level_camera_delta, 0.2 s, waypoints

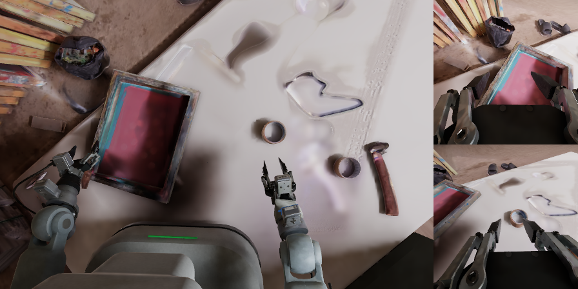R 120 878 -22, -14 64 76, 98 -2 19, 47. L -514 895 39, -7 65 76, 97 -13 20, 87. Camera 1147, -7 100 4, 100 7 0

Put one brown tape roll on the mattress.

R530511494497499499499 L470515511497486496499
